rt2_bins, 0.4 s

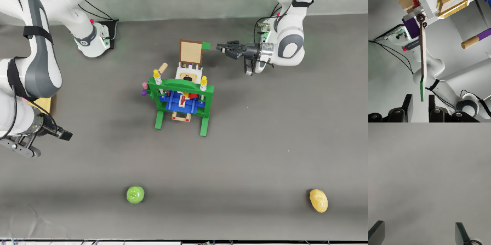R 594 -447 308, -15 -8 -99, -43 -89 14, 80. L 187 167 221, -18 -98 -1, 89 -16 42, 20. Camera 827 39 1061, -32 -4 -95, 0 100 -4

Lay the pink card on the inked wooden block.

0 129 95 111 132 130 125 12 128 128 128 128 128 128 194
